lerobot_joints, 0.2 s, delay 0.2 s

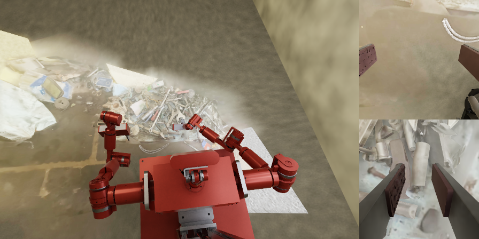R joints 152 -112 -145 -26 27 59 46, 517 8 41, 44 15 -88, 3 -99 -16, 29. L joints -122 -87 104 -109 -15 142 -21, 385 410 222, -5 1 -100, -1 -100 -1, 94. Camera -113 49 1395, 45 -3 -89, -11 -99 -2
{"right_j1.pos": 152.2, "right_j2.pos": -111.5, "right_j3.pos": -144.7, "right_j4.pos": -26.0, "right_j5.pos": 26.7, "right_j6.pos": 58.5, "right_j7.pos": 46.2, "right_grip.pos": 31, "left_j1.pos": -121.7, "left_j2.pos": -87.5, "left_j3.pos": 104.0, "left_j4.pos": -109.3, "left_j5.pos": -14.9, "left_j6.pos": 141.7, "left_j7.pos": -21.1, "left_grip.pos": 100}

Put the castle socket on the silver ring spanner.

{"right_j1.pos": 152.0, "right_j2.pos": -112.1, "right_j3.pos": -144.7, "right_j4.pos": -21.3, "right_j5.pos": 28.2, "right_j6.pos": 54.2, "right_j7.pos": 42.4, "right_grip.pos": 30, "left_j1.pos": -121.7, "left_j2.pos": -87.5, "left_j3.pos": 104.0, "left_j4.pos": -109.3, "left_j5.pos": -14.9, "left_j6.pos": 141.7, "left_j7.pos": -21.1, "left_grip.pos": 100}
